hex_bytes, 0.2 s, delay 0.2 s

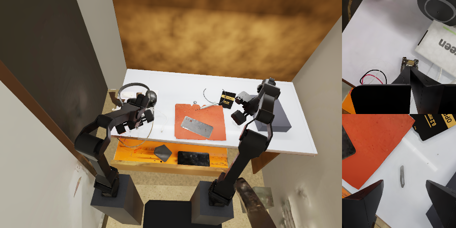R 372 823 549, -16 96 22, 79 -1 61, 60. L -165 900 534, -16 92 35, 90 -1 44, 0. Camera 917, 2 83 56, 100 -3 0

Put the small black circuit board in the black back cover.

8008008008008008004C581E8027AE7BE8B289E973
